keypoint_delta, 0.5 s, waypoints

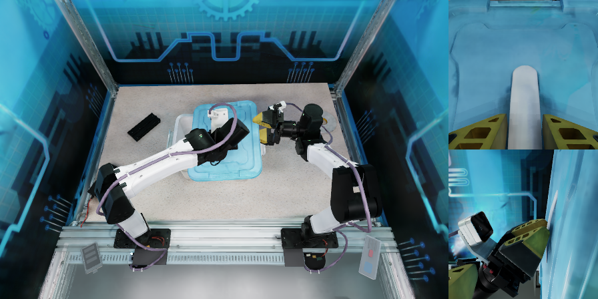R 102 689 479, -100 0 7, 0 100 1, 75. L -5 712 469, 9 67 74, 99 -14 1, 24. Camera 959, 0 87 50, 100 0 0

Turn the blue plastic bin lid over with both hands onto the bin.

R569509458512490554514498572 L499490502520499490542496502
